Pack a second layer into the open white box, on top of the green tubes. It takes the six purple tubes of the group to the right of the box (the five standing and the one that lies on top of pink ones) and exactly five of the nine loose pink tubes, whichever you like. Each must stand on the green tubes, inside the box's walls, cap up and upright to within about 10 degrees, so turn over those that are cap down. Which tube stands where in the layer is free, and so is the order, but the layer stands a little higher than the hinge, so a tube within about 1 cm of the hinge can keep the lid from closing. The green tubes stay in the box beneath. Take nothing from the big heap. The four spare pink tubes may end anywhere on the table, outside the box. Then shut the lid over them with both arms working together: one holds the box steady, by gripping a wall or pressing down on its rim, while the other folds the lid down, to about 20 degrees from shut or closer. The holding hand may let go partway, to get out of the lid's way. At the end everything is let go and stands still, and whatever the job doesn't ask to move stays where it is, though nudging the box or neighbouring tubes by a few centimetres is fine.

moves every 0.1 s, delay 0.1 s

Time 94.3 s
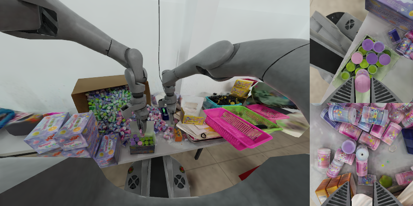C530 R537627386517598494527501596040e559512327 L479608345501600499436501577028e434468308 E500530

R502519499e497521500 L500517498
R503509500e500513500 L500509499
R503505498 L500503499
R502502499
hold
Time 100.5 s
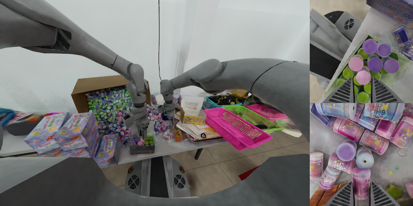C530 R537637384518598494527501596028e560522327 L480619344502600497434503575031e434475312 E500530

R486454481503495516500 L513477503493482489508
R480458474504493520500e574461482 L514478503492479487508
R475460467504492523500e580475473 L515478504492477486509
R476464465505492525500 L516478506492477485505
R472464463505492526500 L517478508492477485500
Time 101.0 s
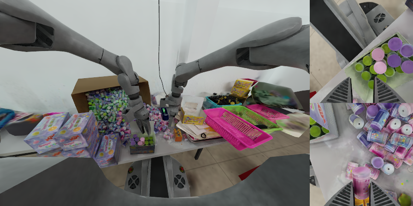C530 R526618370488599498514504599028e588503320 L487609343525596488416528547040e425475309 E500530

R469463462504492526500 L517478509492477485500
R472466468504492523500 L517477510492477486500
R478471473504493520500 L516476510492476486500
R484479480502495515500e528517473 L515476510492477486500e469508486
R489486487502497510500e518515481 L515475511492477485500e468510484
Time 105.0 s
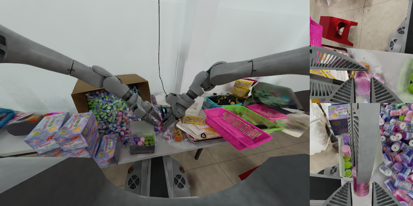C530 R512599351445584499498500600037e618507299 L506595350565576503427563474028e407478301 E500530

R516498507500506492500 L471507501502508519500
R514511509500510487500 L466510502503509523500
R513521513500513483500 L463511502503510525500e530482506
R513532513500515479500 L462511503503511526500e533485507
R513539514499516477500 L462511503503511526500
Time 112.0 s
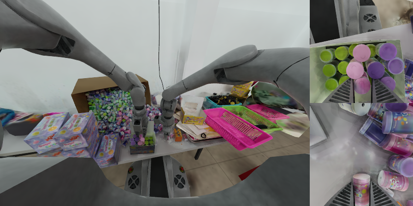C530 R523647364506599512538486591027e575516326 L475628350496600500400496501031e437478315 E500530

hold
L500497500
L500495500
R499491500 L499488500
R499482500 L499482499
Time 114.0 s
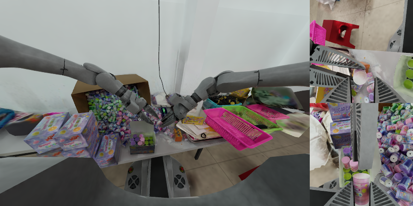C530 R509598351431573498499501600027e624515292 L501590350569573501430566474042e400483297 E500530

hold
R502503500
R501503500
R501503500
R501502500
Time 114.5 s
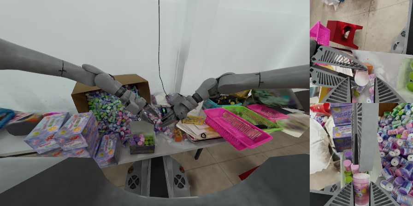C530 R508597350429570497498502600027e624516291 L502589350570571501432568473042e399483296 E500530

hold
hold
hold
L505504499
L509508499500500502500
L513512498
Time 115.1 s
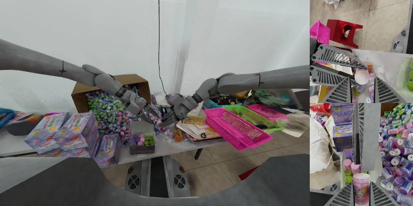C530 R509597350429570497498501600027e624516291 L503590351570571502432568472042e399484297 E500530

L514513498500501502500
L511511497
L508507497
L504504498499501500483
L503502499500501500483
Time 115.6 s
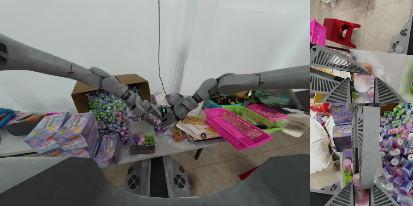C530 R509597350429570497498501600027e624516291 L507594350568573501430566472037e403484300 E500530

L502501499500501500492
L501500498
L501500498
L501500498
L501500498
L501500498
R499499500500500500512
R499499500500500500512
R499500500500500500508
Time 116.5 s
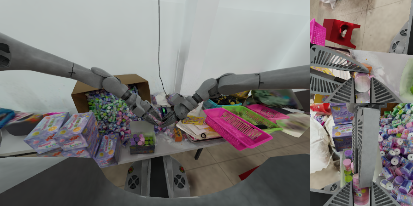C530 R509598350429571498498501600034e625516291 L507594350568573501430566473028e403484301 E500530

hold
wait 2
R506494500 L497500499501503502500
R512488500501499499500 L493499498502506504500
R516488503505496497500 L489501498505511507500
R517492504508493496500 L487503498507516510500
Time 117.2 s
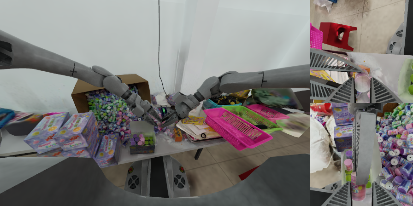C530 R511595350430571497496500600038e625516290 L506594349566575498426564479028e405482302 E500530

R513499506512488494500 L486506496508520512500
R510505507515484492500 L486508495509522514500
R508509508516481491500 L486510495509522514500
R507511508517479490500 L485510496509522514500e523495511
R506512508517478490500 L485510496508522514500e523497510
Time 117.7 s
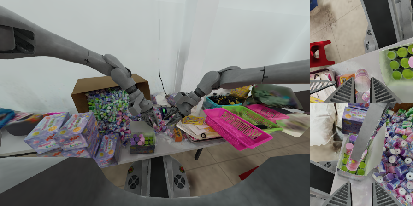C530 R517596354440580499470478593038e624513291 L500597347545589490413546517028e416477307 E500530

R505513507516477490500 L485510496508522514500
R505514507514477489500 L484509497508523514500
R505513507514477489500 L485507498508523514500
R506513507513476489500 L486507499508522513500
R506513507512475489500 L486507499509522513500
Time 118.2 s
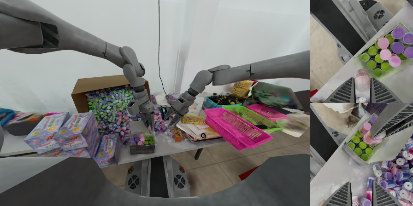C530 R520603359455589502433465565038e619510299 L492601346518598492420519557028e427475310 E500530

R506514507511475488500 L489512498507519511500
R506514507511475488500 L491516499506515510500
R506513507510474488500e482503519 L493522499503509507500
R505513507508474489500e481505519 L497523499502506504500
R508517505506474488500 L499519500e507504504
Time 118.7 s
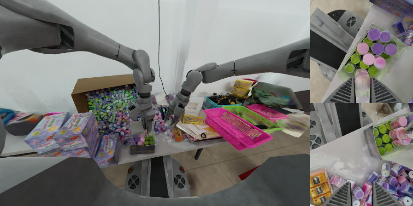C530 R523608363472596505407472521038e610508308 L487609346500600499436501577028e435475313 E500530

R507516507506474488500 L501514500e506501502
R505514508506473488500 L501506502
R506514507505473488500 L501502502
R506514507504473488500
R506514507503473487500
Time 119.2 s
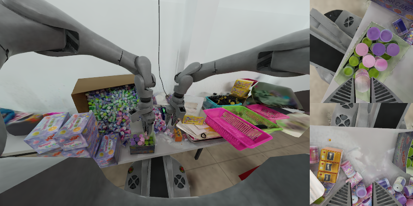C530 R526615368490599507404492474038e598509317 L487613345499600500438500578028e437477314 E500530

R505514506501474487500
R505514506500474487500 Le504495497
R505519505500478489500 Le505494497
R504524503500482491500 L501497503
R503528500499489495500
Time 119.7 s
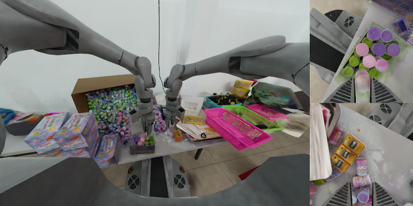C530 R529622372507599510423511437038e583513324 L487614345499600500438500578028e438476314 E500530

R501530498499494497500
R502524499
R500517500
R500508502e498496500
R501503502e499493500
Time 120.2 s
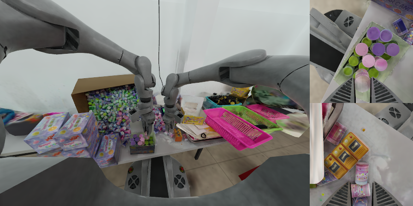C530 R529633371510599509429513430038e579520326 L487613346499600500438500578028e438475313 E500530

R500498505
R500498504
R500499503
R501499503
R501500503
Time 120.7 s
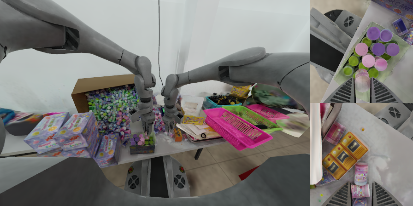C530 R529634371510599509429513430038e578518326 L487613346499600500438500578028e438475313 E500530

R501500502
R501500502
hold
hold
hold
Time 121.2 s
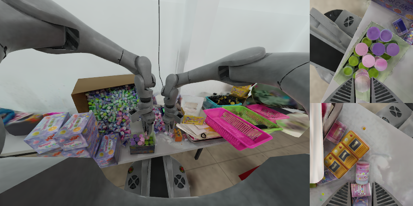C530 R529633372510599510429514431038e578518326 L487613346499600500438500578028e438475313 E500530

hold
R501502501500501500500 L501503500
R501504502500503500500 L501505501501499500500
R500504501 L501505500
R499505499499503500500 L501505498501500501500
R499506500499503500500e496497501 L501506497
R499507500500503500500e496496501 L500507497
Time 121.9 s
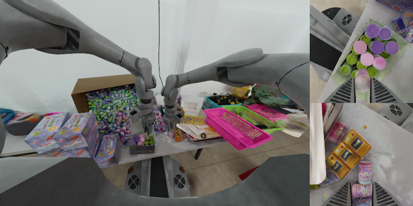C530 R530635373511599509427515433038e577519326 L487615347499600502437497578028e439476314 E500530

R496504501 L500508497
R497504500500502501500 L500508498
R498505499 L499508498
R499507498 L499507499
R499508497 L499507499
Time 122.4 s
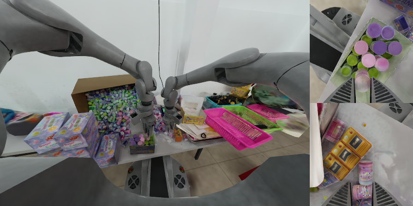C530 R530637374511599510425515436038e576519326 L488618346499600502437498578028e440477315 E500530

R499508498 L499508499
R499508499 L499508499
R499508498e497499501 L500508499
R499508498e497498501 L500507499
R497505500 L499507499
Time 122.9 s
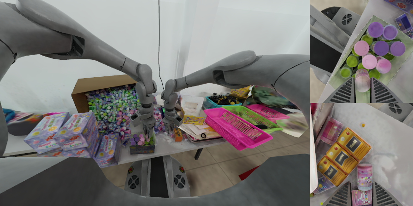C530 R531641374511599509425515436038e576520326 L488621346499600502437498578028e440479316 E500530

R497505500 L499508499
R499506500 L499508499
R499507498 L499508499
R500508498 L499507499
R500508499 L499507499
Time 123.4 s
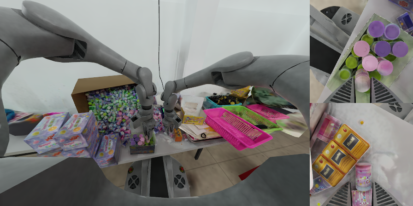C530 R530643374511599509425514436038e575521326 L487624346499600502437498578028e440481317 E500530

R499508499 L498506499
R499508498 L498506499
R499507498 L497505499
R499507499 L497505498
R499506499 L498505498
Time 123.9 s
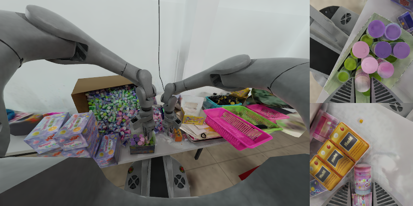C530 R530646374511599509425514436038e574523326 L487626346499600502437497578028e440482317 E500530

R500504498 L499505498
R500502498 L499504499
R500500500 L500500500
L500500500
R500499499
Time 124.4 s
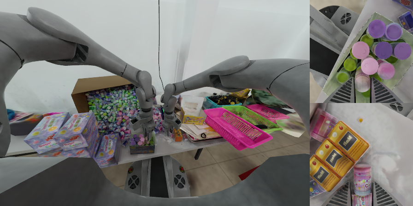C530 R530647374511599509425514436038e574523326 L487627347499600502437497578028e440483318 E500530

hold
L500501498
L500501498
hold
R500500499500500500487 L499500499500500500505
R500500499500500500487 L499500499500500500505
R500500500500500500494
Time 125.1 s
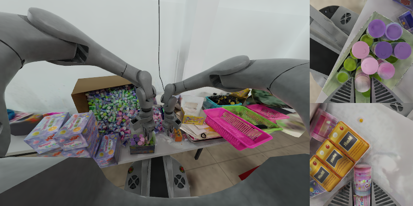C530 R530647374511599509425515436030e574523326 L487627346499600502437497578029e440483318 E500530

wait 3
L500497500
L500495500
R500491500 L500488500
R500481500 L501481501
R500468499500501500500 L501479501500499499500
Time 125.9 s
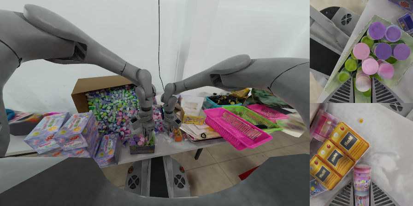C530 R530645374511599509425514436028e575522326 L487625346499600502437498578031e439482317 E500530

R499459499500502501500 L502480501499497498500
R498459499500507504500 L505479500496492494500
R498463498501512506500 L508477501495487491500
R496473497501518509500 L509477502493482489508
R496482495501523511500 L510479502492479487508
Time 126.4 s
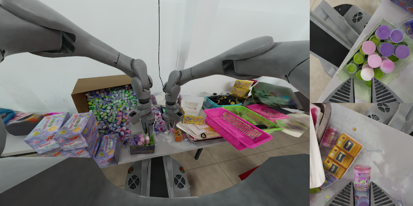C530 R528628371505600507416508446028e582511325 L489615345508600496427508568032e434478314 E500530

R496486494500526512500 L512479504491477485509
R495487494499527512500 L513479505491477485505
R496488494497527512500 L512479507492477485500
R496488493496527512500 L512478507492477485500e466507488
R496488493495527512500 L512477507491477485500
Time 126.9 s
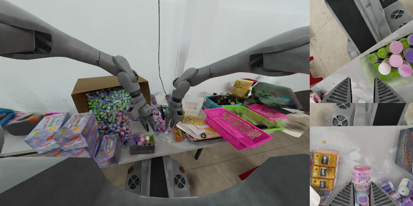C530 R525621367487599505401488489028e597508317 L495605345535593488413537533041e420479309 E500530

R495488492495527512500 L511479507491477485500
R496489492493526511500 L510478508491477485500
R496488491492526511500 L510476509491477485500
R496489492491526511500e524513479 L509478510492479487500
R495489492491526512500e523515478 L508480510493481488500
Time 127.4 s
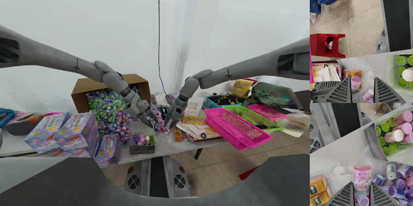C530 R521615362469595503412470536028e610509308 L501594347562578493421561490041e405483302 E500530

R495491490489525512500 L505485508496486492500e479509485
R495491489488524511500 L503490506498491494500
R495490490487524511500 L502494503499495497500
R495490490486524511500 L501498502
R495490491485523511500
